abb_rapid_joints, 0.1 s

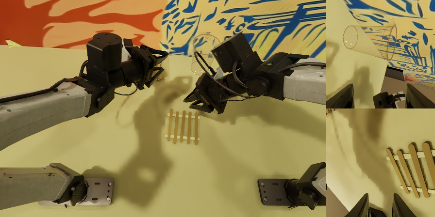R joints 41 90 58 -27 -23 79, 240 -13 102, 9 61 -79, -49 -66 -57, 24. L joints -25 82 37 22 25 -82, 339 73 159, 58 -73 -35, 25 -25 94, 52. Camera -13 70 587, 43 0 -90, 0 -100 1
T_ROB_R: MoveAbsJ [41.1,90.5,57.6,-26.7,-23.4,78.7], vmax, fine, tool0;
T_ROB_R: g_MoveTo 24.2;
T_ROB_L: MoveAbsJ [-25.0,82.0,36.9,22.3,24.8,-82.4], vmax, fine, tool0;
T_ROB_L: g_MoveTo 51.9;

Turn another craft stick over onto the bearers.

T_ROB_R: MoveAbsJ [52.1,101.3,70.9,-44.1,-7.2,70.3], vmax, fine, tool0;
T_ROB_R: g_MoveTo 18.3;
T_ROB_L: MoveAbsJ [-13.5,88.0,31.3,45.3,44.4,-94.2], vmax, fine, tool0;
T_ROB_L: g_MoveTo 64.0;
